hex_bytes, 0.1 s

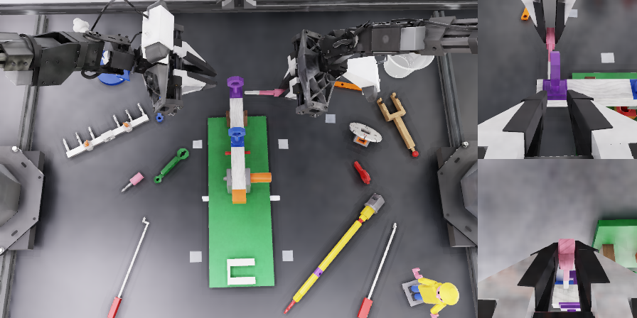R 74 745 358, -50 87 0, 2 1 -100, 11. L -61 674 347, 87 49 3, 3 0 -100, 16. Camera 800, -1 96 29, 100 1 0

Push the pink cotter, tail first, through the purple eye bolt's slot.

8048017FE800800800FFF800800800800800800B7E
